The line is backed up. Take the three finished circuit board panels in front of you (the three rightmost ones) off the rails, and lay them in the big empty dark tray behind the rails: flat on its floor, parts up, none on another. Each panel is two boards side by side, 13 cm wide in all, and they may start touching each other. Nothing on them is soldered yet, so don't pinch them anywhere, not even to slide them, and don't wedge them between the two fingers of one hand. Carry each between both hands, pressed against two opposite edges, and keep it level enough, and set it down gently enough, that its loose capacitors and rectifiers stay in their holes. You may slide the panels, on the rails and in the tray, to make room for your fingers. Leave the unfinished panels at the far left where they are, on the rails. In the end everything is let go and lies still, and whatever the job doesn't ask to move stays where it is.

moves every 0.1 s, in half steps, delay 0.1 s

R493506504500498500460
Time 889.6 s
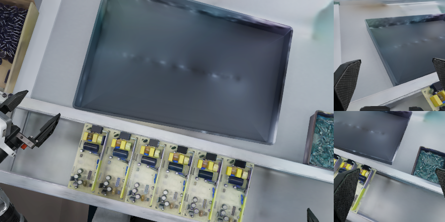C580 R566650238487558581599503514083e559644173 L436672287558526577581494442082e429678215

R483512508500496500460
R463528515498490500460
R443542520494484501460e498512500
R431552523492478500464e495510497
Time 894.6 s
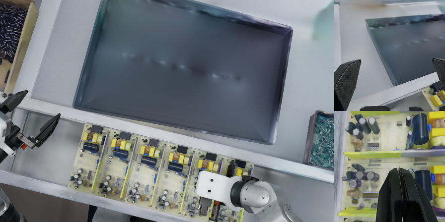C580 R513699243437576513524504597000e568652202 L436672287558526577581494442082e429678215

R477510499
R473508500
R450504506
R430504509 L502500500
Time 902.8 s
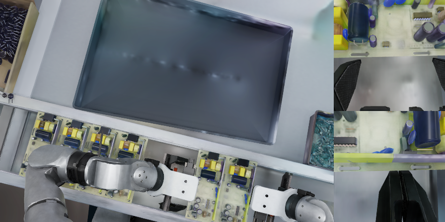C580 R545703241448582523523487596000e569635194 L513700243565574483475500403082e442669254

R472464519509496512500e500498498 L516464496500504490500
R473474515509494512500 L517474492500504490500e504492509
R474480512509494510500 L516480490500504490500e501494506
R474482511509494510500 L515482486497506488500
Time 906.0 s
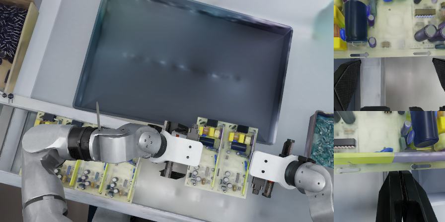C580 R545697259451583528524482595000e570645203 L512697261557581486475501403082e444657262

R478486561509496502500 L533472541506512490500
R477490557507494502500 L534474539504514491500
R473490568507492502500 L536474547506516492500
R475490568509494502500 L536474545508514492500
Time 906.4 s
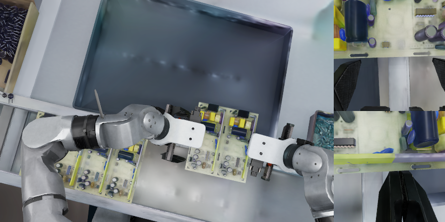C580 R545697269454583531526479594000e569648209 L513697271555583487475502403082e446654264

R474492564508494500500 L537476542506516492500
R470492571508494498500 L539476548506518492500
R470488577510494500500 L538474555509516494500
R467488574508492500500 L539476550509516494500
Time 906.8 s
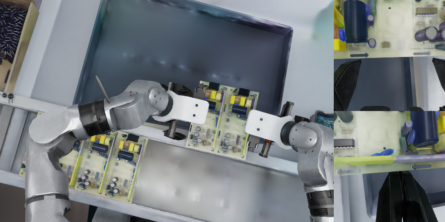C580 R546697283460585534528476593000e565651220 L513697284551586490474504403082e451650267

R467488574508490500500 L540476548509518494500
R462494573511490502500 L540484544509516494500
R460500563511488502500 L541490533506518492500
R460510545509488504500 L541502515504516491500
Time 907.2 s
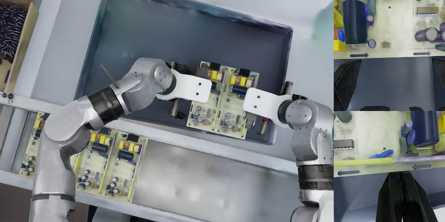C580 R547699292463586535529475592000e561653229 L514699295548588492473505404082e457649267

R457516533510486506500 L542506502505516488500
R452530524510486506500 L541522490505516488500
R452542522510484508500 L539538484503514487500
R451540520510484508500 L541536482503514487500
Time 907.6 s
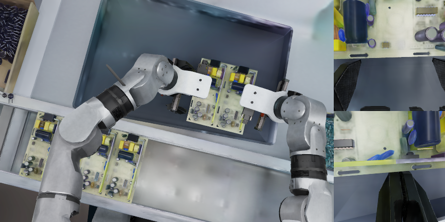C580 R548707294464587535529474592000e557655233 L514706297547588492472506404082e462652266

R451530520510486508500 L541526482503514487500
R460510520512488505500 L534508488503514489500
R467500518509488504500 L527498491502512491500
R487500507504492501500 L504502499503506497500
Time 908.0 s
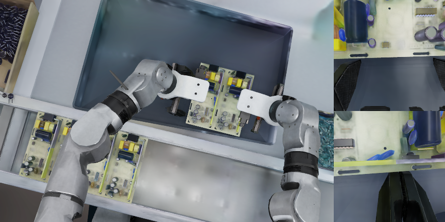C580 R548713294464586536528473592000e554657235 L514711297549587492471507404082e464655265

R507508496500498498500 L481508505503500503500
R511504493 L476504504
R509500494 L474502504
R507496496 L480498503
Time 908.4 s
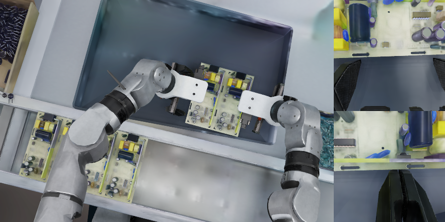C580 R548713294462585537526472592000e554657235 L513711297550586492469509405082e463655265

R505492497 L486494503
R504470499496502493500 L486476503
R502448501497504488500 L484458504
R499436504496506483500 L482438502
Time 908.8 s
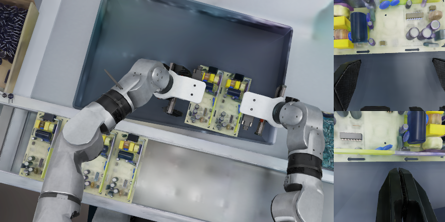C580 R550711292465587534526474593000e555656234 L512709297549587492469508405082e460654265

R493440504495506481500 L485430497e465478509
R468462506493502473500e497496505 L479434491496498501460e462482505
R445480509494498466500e480506521 L473440492498498500460
R440490515497498464500 L452448481494498501460
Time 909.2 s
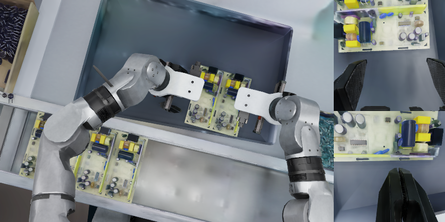C580 R544704292477593529522476595000e557654233 L509698295549587489469506405049e452650266

R451496512497500464500 L445452468492500500460
R471496509500502473500 L460466473491500498463
R492512510501504479500 L461472466489502498479
R507526513502506481500 L451474460487502499500
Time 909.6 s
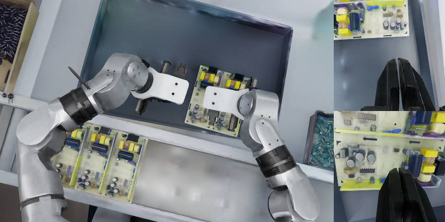C580 R538706291492596525517476596000e553656237 L502692289549586485467502406000e443647265

R506524515504504485500 L449476469490500500500
R518514516505504486500 L452482462489502498500
R523504517506504490500 L446488458489502498500
R518502514505502495500 L451490467491500498500
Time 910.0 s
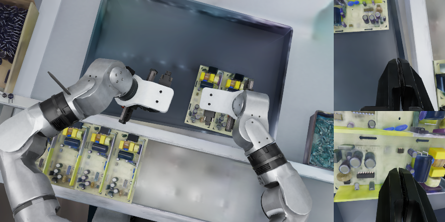C580 R539711292497597525518476595000e551657238 L493690283548585479465496406000e436646263

R528496512505500497500 L456490463491502498500
R541492507 L449492459489502498500
R550490504 L437494454489500498500
R561490495503504497500 L441492451489502498500
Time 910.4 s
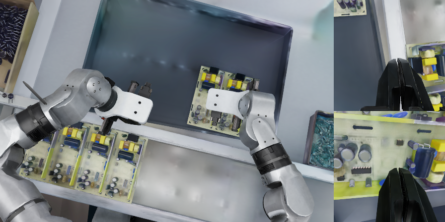C580 R544711292498597526515475596000e552657237 L484690276548583472464490407000e427644257

R564492491 L440492449489502498500
R565490488 L441492451491502498500
R543490498 L461492466493502498500
R533492500 L469492475
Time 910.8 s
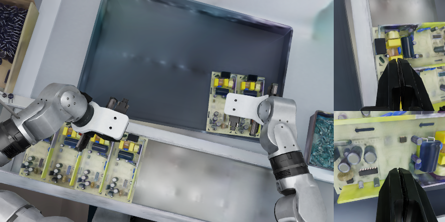C580 R554711290499597526516475596000e556655233 L473690267548581466462484409000e419641249

R525492502 L470494477496500499500
R527492502504504499500 L463498476494498501500
R527492500503506497500 L472496480
R525492500503506497500 L473498484496498501500
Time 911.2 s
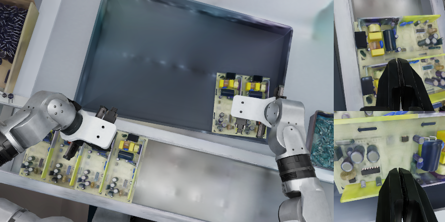C580 R557711289498597526515475596000e557655232 L469689262548579463460483410000e416638245

R521492501501506498500 L479498489
R515492504501506498500 L484498492497498503500
R515492504501506498500 L482498492
R514492505503506497500 L482500492495496503500
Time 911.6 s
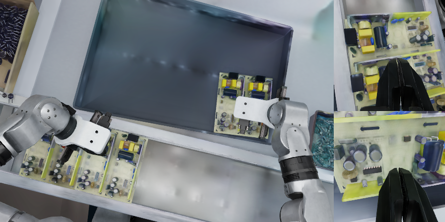C580 R558711288498597526515475596000e558655232 L466689259548579462458482411000e415636243

R514492505503506497500 L479502491495496503500
R514492505503506497500 L481502490495496503500
R512492505 L480502495497494503500
R507494504 L485500497497494503500
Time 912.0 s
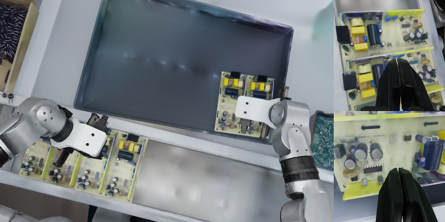C580 R559711288498596526517474595000e558655231 L464689257548578460458481411000e414635241

R503496505 L490500500499494502500
R503496505 L490502502499494504500
R501496504 L490502502499494504500
R499496504 L490502500497496505500
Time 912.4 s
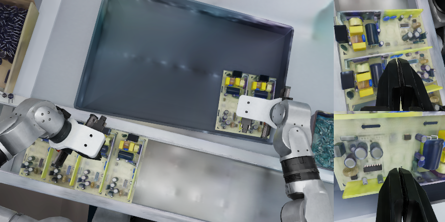C580 R559711289499596527518474595000e558654231 L464689257548578460458481411000e414634241

L492502502
L494500501
hold
hold
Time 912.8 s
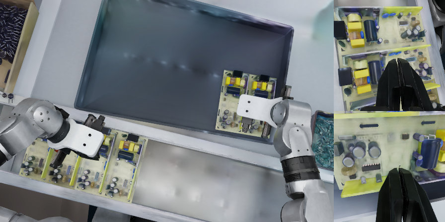C580 R560710289500596527518473595000e558654231 L463689257548578460459479411000e414634241

hold
R492488500 L499510496
R487478499 L498520492
R483456498 L499536488
R483442498 L501544485
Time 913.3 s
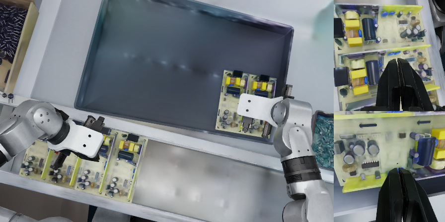C580 R559707289500596527518473595000e559653231 L463692256548578460461478411000e414635241

R485438496499498506500 L505538486
R482442494500496510500 L508528492
R474462488499496515500 L523516492
R467478483500494516500 L534510490502500500500
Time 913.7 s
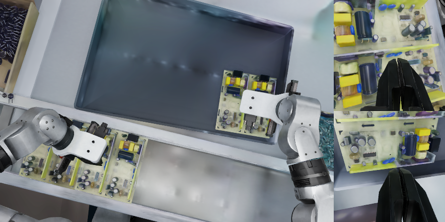C580 R559697289499596528518472594000e561649230 L464697255548578460461479411000e414637241

R452490471499494521500 L554504485503496495500
R444494458496494524500 L569502481504494491500
R432494449496494528500 L585500475503492485500
R427492446497494530500 L588500474503490485500
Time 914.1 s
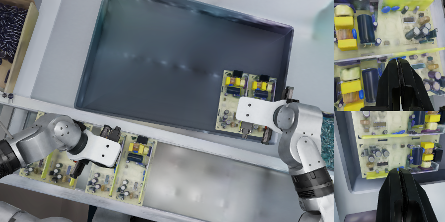C580 R552695283489596527518475595000e564649226 L473697253551577463463481409000e415640243

R443492460497496523500 L563500480502492489500
R443490460497496523500 L552500483502492491500
R439494453496496526500 L548500484504494491500
R441496453496496524500 L550500484503494489500e513536509
